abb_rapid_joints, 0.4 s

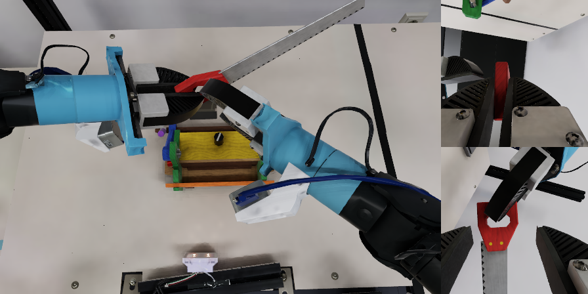R joints 30 64 -35 -58 -17 -51, 295 -41 257, 68 69 -24, -1 34 94, 68. L joints -14 91 -61 -79 57 -81, 328 1 230, 23 -90 -38, 95 29 -11, 12. Camera 105 -31 619, 34 -1 -94, -3 -100 0
T_ROB_R: MoveAbsJ [29.5,63.6,-35.4,-57.7,-16.9,-51.4], vmax, fine, tool0;
T_ROB_R: g_MoveTo 68.2;
T_ROB_L: MoveAbsJ [-14.0,90.8,-61.5,-78.6,56.8,-80.6], vmax, fine, tool0;
T_ROB_L: g_MoveTo 12.1;

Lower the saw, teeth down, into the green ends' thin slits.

T_ROB_R: MoveAbsJ [26.4,58.4,-34.2,-47.5,-7.0,-52.9], vmax, fine, tool0;
T_ROB_R: g_MoveTo 67.8;
T_ROB_L: g_MoveTo 0.0;
